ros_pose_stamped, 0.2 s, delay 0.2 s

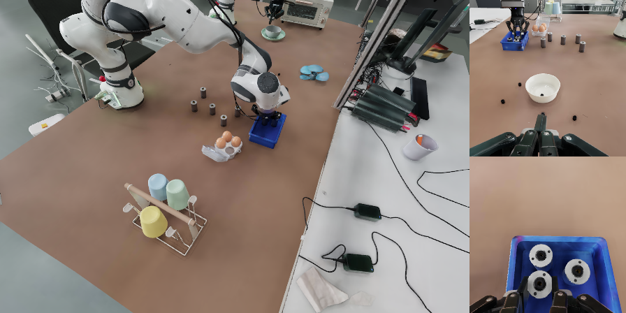R 674 -331 55, -4 51 -86, 100 8 0, 30. L 421 308 202, 9 -86 -50, -100 -10 0, 0. Camera 832 -1083 769, -21 54 -82, 89 45 6
right_pose: {position: {x: 0.6742, y: -0.3315, z: 0.0550}, orientation: {x: -0.656, y: -0.707, z: -0.179, w: 0.193}}
right_gripper: {position: 0.0303}
left_pose: {position: {x: 0.4211, y: 0.3078, z: 0.2019}, orientation: {x: 0.641, y: -0.583, z: 0.370, w: 0.334}}
left_gripper: {position: 0.0002}

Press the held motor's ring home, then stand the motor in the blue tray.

right_pose: {position: {x: 0.6752, y: -0.3355, z: 0.0489}, orientation: {x: -0.655, y: -0.710, z: -0.176, w: 0.188}}
right_gripper: {position: 0.0000}
left_pose: {position: {x: 0.4211, y: 0.3078, z: 0.2019}, orientation: {x: 0.641, y: -0.583, z: 0.371, w: 0.335}}
left_gripper: {position: 0.0004}
